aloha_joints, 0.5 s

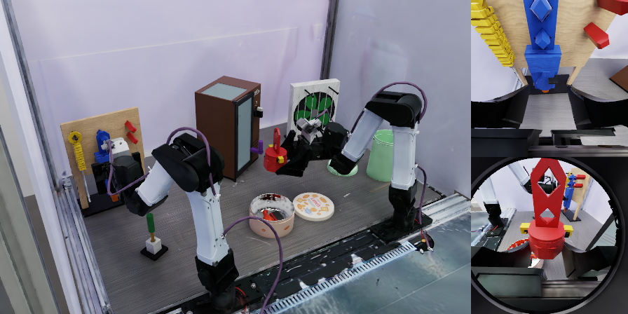R joints 26 100 28 83 -54 7, 274 -17 163, 16 98 11, 99 -16 4, 67. L joints 24 98 42 52 24 0, 457 435 156, 100 0 -7, 0 -100 2, 81. Camera -624 606 853, 75 -40 -52, -47 -88 0
[0.419, 1.706, 0.732, 0.906, 0.425, 0.006, 0.93, 0.450, 1.751, 0.495, 1.452, -0.950, 0.122, 0.76]

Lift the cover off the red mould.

[0.351, 1.337, 0.685, 0.383, 0.882, 0.236, 0.68, 0.450, 1.751, 0.495, 1.452, -0.950, 0.122, 0.29]
